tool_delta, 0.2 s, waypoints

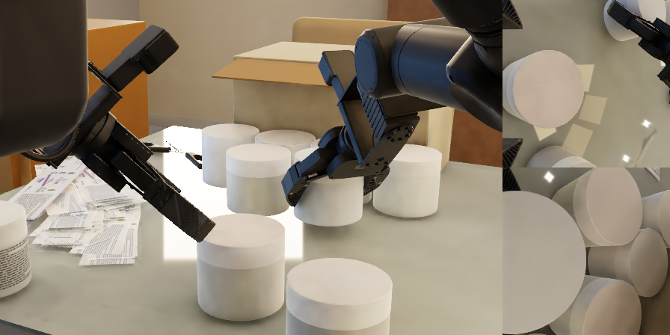R 109 356 994, -24 73 64, 94 1 34, 98. L -57 294 739, 64 71 29, 41 1 -91, 107. Camera 397, 0 30 95, 100 0 0

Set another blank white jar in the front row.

R509502498499502500460 L496503500499499500501
